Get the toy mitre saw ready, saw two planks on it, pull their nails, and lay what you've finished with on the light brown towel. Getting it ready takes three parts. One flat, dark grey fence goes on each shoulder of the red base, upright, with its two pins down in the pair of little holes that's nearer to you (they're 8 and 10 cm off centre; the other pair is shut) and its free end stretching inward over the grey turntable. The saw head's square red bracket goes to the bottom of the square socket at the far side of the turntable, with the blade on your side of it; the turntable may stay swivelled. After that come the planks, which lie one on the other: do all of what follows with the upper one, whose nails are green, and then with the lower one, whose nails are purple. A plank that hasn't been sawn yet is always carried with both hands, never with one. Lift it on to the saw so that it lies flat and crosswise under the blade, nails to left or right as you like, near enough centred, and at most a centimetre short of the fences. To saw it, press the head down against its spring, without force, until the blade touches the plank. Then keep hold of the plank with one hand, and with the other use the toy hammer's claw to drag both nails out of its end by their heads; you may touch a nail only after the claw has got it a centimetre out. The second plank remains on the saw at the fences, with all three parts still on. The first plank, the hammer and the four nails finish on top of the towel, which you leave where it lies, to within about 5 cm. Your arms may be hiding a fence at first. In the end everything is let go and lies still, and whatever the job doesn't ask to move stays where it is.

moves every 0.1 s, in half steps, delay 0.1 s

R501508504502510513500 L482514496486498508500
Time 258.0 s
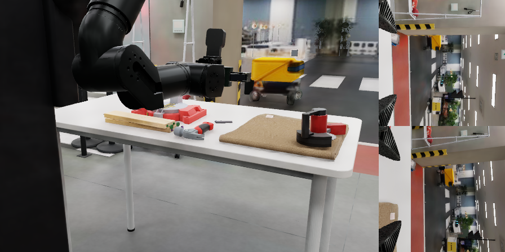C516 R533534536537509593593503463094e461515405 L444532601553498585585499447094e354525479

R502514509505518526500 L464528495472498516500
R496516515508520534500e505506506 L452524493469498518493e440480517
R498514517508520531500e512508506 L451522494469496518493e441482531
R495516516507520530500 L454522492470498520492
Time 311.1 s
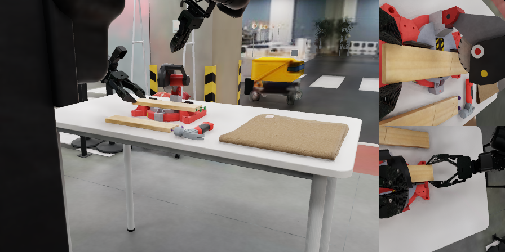C516 R482523595453582533556499583000e530477497 L451572598573557463454500411061e361492563

R488530504
R491522494
R492518489
R491516484
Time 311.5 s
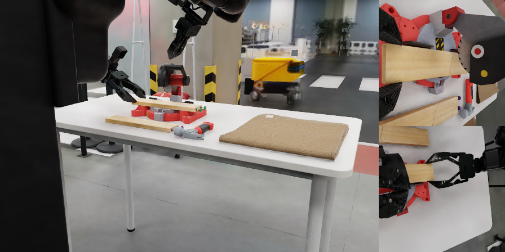C516 R479529595453582533557500582000e528480497 L451572598573557463454500411061e361492563

R497510490
R498506491
R499508488
R496510485
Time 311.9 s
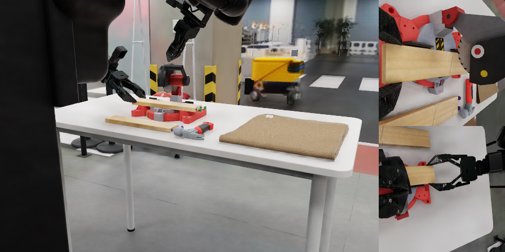C516 R478530594453582533556499583000e529482495 L451572598573557463454500411061e361492563

R495514484
R498512487
R498510491
R499506496
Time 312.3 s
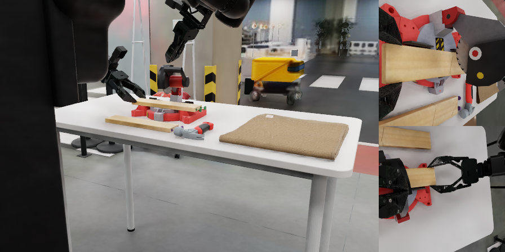C516 R478531592453582533556499583000e529483494 L451572598573557463454500411061e361492563

R500506497
R500506497
R502506496
R502506496
R500506497
R500506497
R500506497
R502506496
R502506496
R500504497
R500504497
R500504497
R496514485
R492522473
R489528468
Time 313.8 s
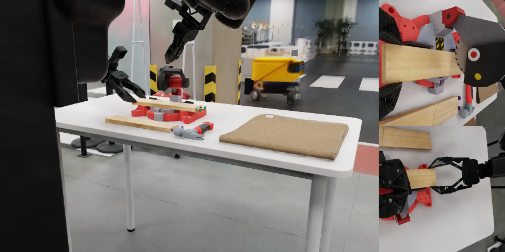C516 R477533590453582533557499582000e530484493 L451572598573557463454500411061e361492563

R491528472
R493520478
R494518482
R496518485
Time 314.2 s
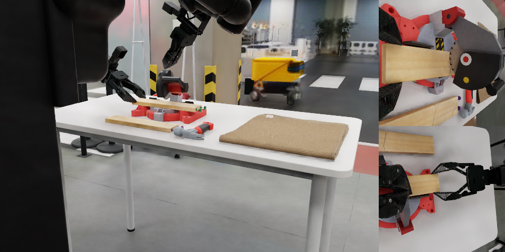C516 R475537586453582533557499583000e531487490 L451572598573557463454500411061e361492563

R498516487
R497514490
R498512491
R500514490
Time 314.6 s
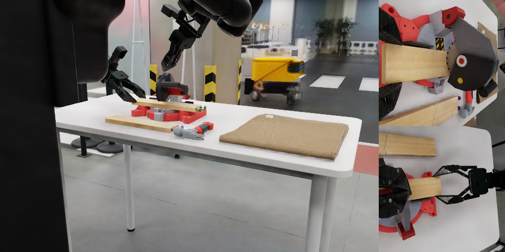C516 R474539584453582533556499583000e531489488 L451572598573557463454500411061e361492563

R500514490
R500514490
R501512492
R501512492
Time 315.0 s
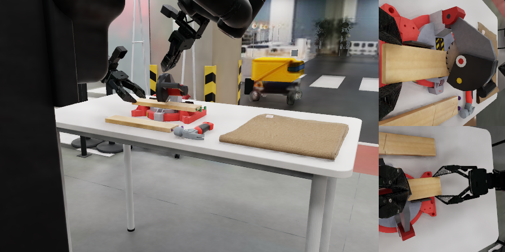C516 R474539584453581534557498582000e531490487 L451572598573557463454500411061e361492563

R501512492
R501512492
R501512492
R501512492
R501512492
R501512492
R501512492
R501512492
R501512492
R501512492
R500516490
R499520488
R500518487
R500518487
R500518487
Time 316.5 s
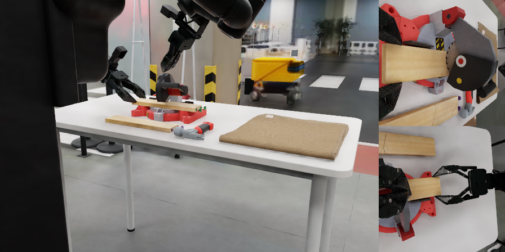C516 R474539584453581534556498583000e531490487 L451572598573557463454500411061e361492563

R502518489
R502518489
R502518489
R502518489
R502518489
R502518489
R502518489
R502518489
R502518489
R502518489
R508500504
R514484519
R518470534
R519460543
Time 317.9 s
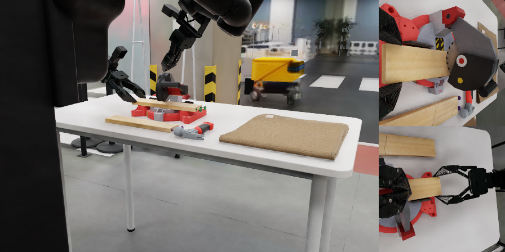C516 R475538585452582532557500583000e530488489 L451572598573557463454500411061e361492563

R517456542
R518458544
R514458519502492499514
R511460492500482497508
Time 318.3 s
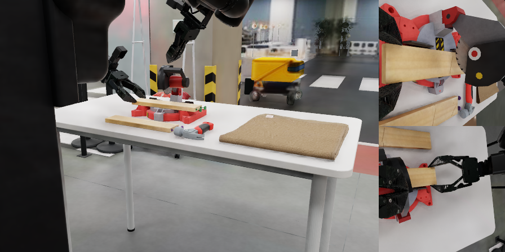C516 R479531592452582532556500583000e530481495 L451572598573557463454500411061e361492563

R517466472501470494514
R521472464502464493509
R525480459502462493516
R525482456502462493512
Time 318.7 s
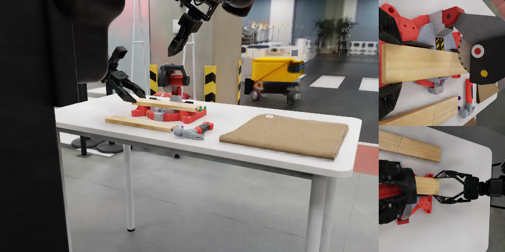C516 R481525587449583521536499593014e534475493 L451572598573557463454500411061e361492563

R529486451502462493516
R529486448502462493512
R531490442502462493514
R532492436502462493510
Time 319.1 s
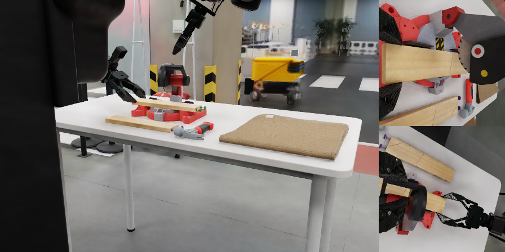C516 R485522576448585508509497600030e539472488 L451572598573557463454500411061e361492563

R534496432501464494512
R531498432501464494509
R521500457502478496506
R521500457502476496508
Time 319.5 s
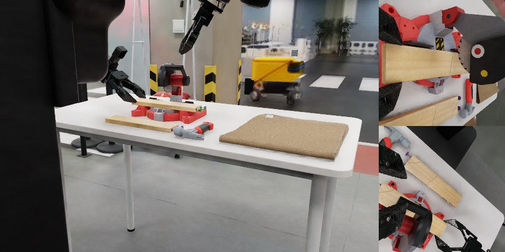C516 R491521563451587496484496599042e543471482 L451572598573557463454500411061e361492563

R526498441501466494507
R522500456499478496505
R522506456500478497508e514478479
R526510441502466496506e516476475
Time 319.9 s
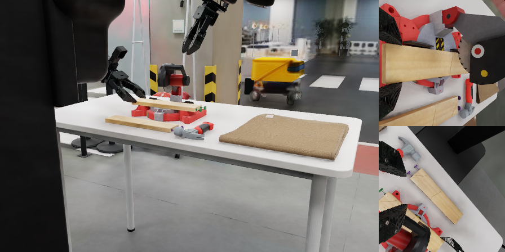C516 R495522554454588488467496594049e545470479 L451572598573557463454500411061e361492563

R526506461501478494505
R518518464501480494506
R520532453502470496505
R516528465500480497500e506488491
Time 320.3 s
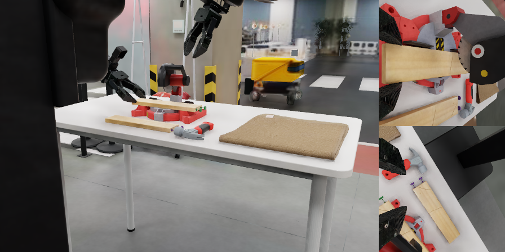C516 R499525545460590481450496586056e547468476 L451572598573557463454500411061e361492563

R515536474499484498500e503488498
R518548471501478494500
R516550471499480496500
R509554476500482497500
